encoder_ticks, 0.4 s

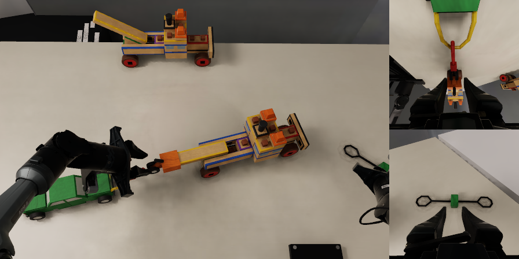R joints -34 93 -23 1 -16 1, 268 -485 52, 56 -40 -72, -60 -80 -2, 34. L joints -4 89 -47 -50 48 -82, 277 120 112, 16 -60 -78, 97 25 1, 37. Camera 9 5 865, 43 -1 -90, 0 -100 1
1662,3104,1783,2064,1863,2056,34,2005,3064,1508,1478,2590,1119,37

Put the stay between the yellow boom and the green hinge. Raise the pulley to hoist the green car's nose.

1664,3182,1747,2084,1826,2041,33,1975,3101,1530,1420,2538,1160,37
